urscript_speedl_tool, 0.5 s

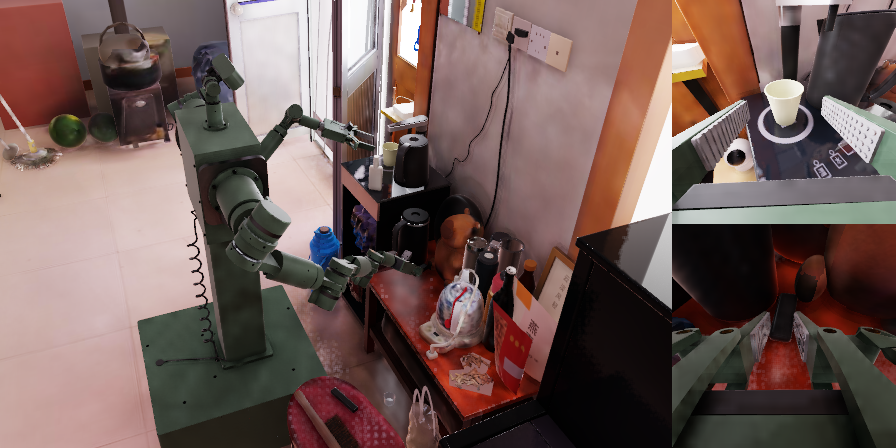R 295 1371 1707, 50 64 59, 77 -1 -64, 29. L 149 1065 2123, 94 35 2, 2 0 -100, 84. Camera 1385, 0 56 83, 100 0 0

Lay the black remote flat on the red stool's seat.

speedl(in_tool([0.002, 0.007, -0.154, 0.00, 0.00, 0.00]), a=5) # right
rq_move(255) # right
speedl(in_tool([0.000, 0.000, 0.000, 0.00, 0.00, 0.00]), a=5) # left
rq_move(0) # left
